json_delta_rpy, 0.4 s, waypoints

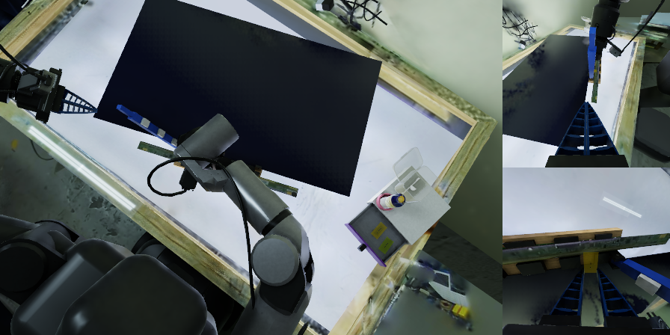R 375 168 44, 9 26 -96, -33 92 22, 22. L 271 396 186, 41 -75 -53, -88 -48 1, 0. Camera 249 -66 927, 18 9 -98, 60 -80 4

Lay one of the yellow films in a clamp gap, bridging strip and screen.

{"right": {"position": {"x": 1.2, "y": -2.8, "z": -6.9}, "rotation": {"roll": 0.0, "pitch": 0.0, "yaw": 0.1}, "grip": 0.00}, "left": {"position": {"x": -0.2, "y": -0.1, "z": -0.1}, "rotation": {"roll": 0.0, "pitch": -0.1, "yaw": 0.0}}}
